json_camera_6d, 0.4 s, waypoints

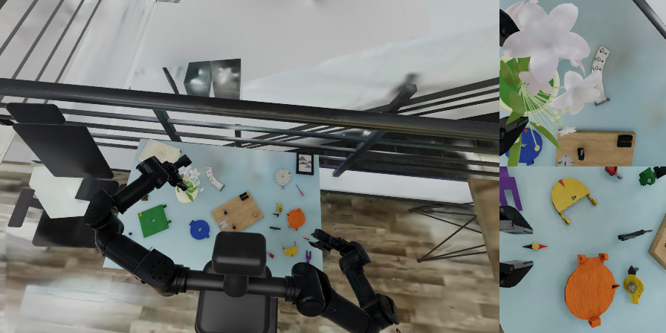R 353 408 1320, -47 13 87, 41 -84 35, 35. L -357 87 1268, 24 33 91, 58 71 -41, 83. Camera 1427, 2 -37 -93
{"right": {"position": [0.353, 0.408, 1.320], "rotation": [-0.779, -0.524, -0.344, 0.414, -0.842, 0.346], "gripper": 0.035}, "left": {"position": [-0.357, 0.087, 1.268], "rotation": [0.779, -0.627, 0.022, 0.580, 0.707, -0.405], "gripper": 0.083}}

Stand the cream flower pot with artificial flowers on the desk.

{"right": {"position": [0.353, 0.408, 1.321], "rotation": [-0.779, -0.524, -0.344, 0.413, -0.842, 0.346], "gripper": 0.035}, "left": {"position": [-0.515, 0.026, 1.304], "rotation": [0.479, -0.873, 0.087, 0.860, 0.448, -0.244], "gripper": 0.043}}
